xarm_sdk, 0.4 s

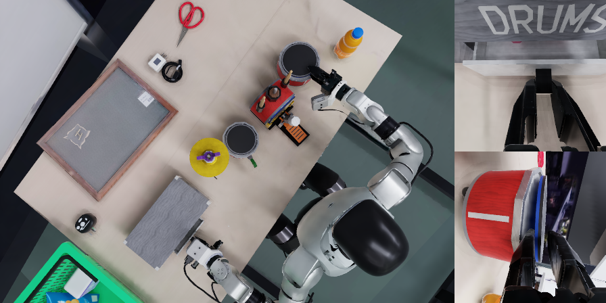R 359 -273 101, 96 10 -27, 27 4 96, 15. L 197 337 25, 69 13 -71, 19 -98 0, 14. Camera 257 149 1194, 7 -6 -100, -66 -75 0
right.set_servo_cartesian([358.8, -273.5, 101.4, 105.8, 0.4, 96.0])
right.set_gripper_position(157)
left.set_servo_cartesian([197.5, 336.6, 25.5, 180.0, -45.0, 10.9])
left.set_gripper_position(145)

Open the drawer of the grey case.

right.set_servo_cartesian([353.9, -275.0, 99.5, 115.4, -0.1, 95.8])
right.set_gripper_position(151)
left.set_servo_cartesian([141.2, 324.6, 27.4, 179.5, -44.9, 11.2])
left.set_gripper_position(0)
